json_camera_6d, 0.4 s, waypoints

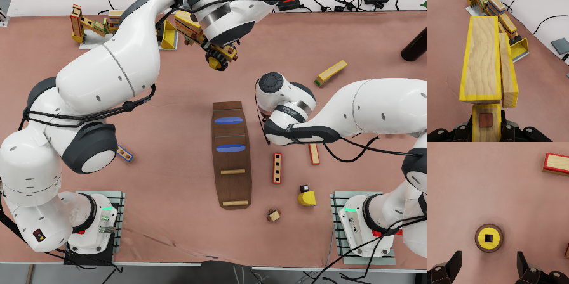R 236 -95 1059, 21 21 95, 24 93 -26, 74. L -22 -338 857, -39 -5 92, 58 -79 20, 32. Camera 1057, -3 -31 -95
{"right": {"position": [0.236, -0.095, 1.059], "rotation": [0.946, -0.288, -0.149, 0.242, 0.934, -0.263], "gripper": 0.074}, "left": {"position": [-0.022, -0.338, 0.857], "rotation": [-0.714, -0.613, -0.338, 0.580, -0.788, 0.205], "gripper": 0.032}}

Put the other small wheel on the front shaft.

{"right": {"position": [0.239, -0.101, 1.060], "rotation": [0.968, -0.250, -0.011, 0.237, 0.927, -0.292], "gripper": 0.073}, "left": {"position": [-0.020, -0.339, 0.857], "rotation": [-0.715, -0.613, -0.337, 0.580, -0.789, 0.204], "gripper": 0.000}}
